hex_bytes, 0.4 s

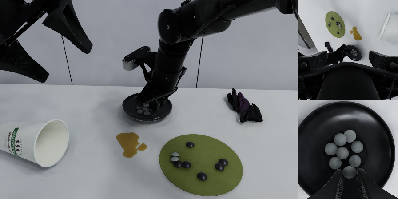R 19 305 485, -17 93 32, 63 -14 76, 16. L -136 134 340, 59 78 20, -81 55 21, 100. Camera 337, 1 52 86, 100 -1 0

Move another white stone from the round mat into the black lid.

78D77865080F70F9FCB7C800800800800800800000
